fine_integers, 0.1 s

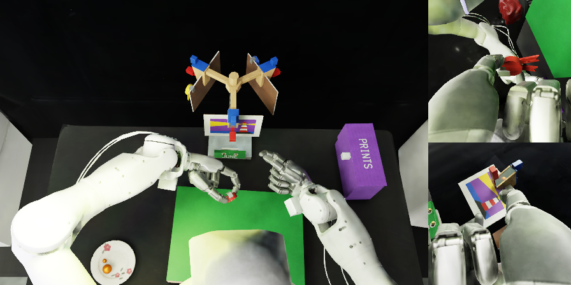R 518 -87 193, 29 90 32, -55 -12 82, 46, tips -52 -70 200, -47 -123 200, -22 -77 99, -1 -79 92, 17 -86 81. L 381 17 244, -72 -53 -44, 69 -50 -52, 32, tips -46 78 196, -46 120 198, -20 76 100, 0 77 94, 19 84 83. Camera 49 44 1232, 45 1 -90, 2 -100 -1
51810,-8718,19276,-1606,15197,19533,4550,-5153,-7020,20015,-4685,-12282,19996,-2161,-7695,9946,-124,-7932,9199,1656,-8559,8065,38150,1742,24421,21526,15612,-16598,3194,-4629,7831,19629,-4553,12003,19762,-2029,7582,10002,-8,7749,9391,1881,8437,8310

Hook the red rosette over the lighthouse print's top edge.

51721,-8627,19350,-1579,15169,19581,4761,-5126,-7078,20004,-4654,-12206,19982,-2162,-7696,9945,-125,-7933,9197,1656,-8559,8064,38147,1749,24404,21517,15629,-16579,1863,-4664,7766,19651,-4556,12009,19763,-2038,7596,9986,-12,7755,9384,1873,8449,8299
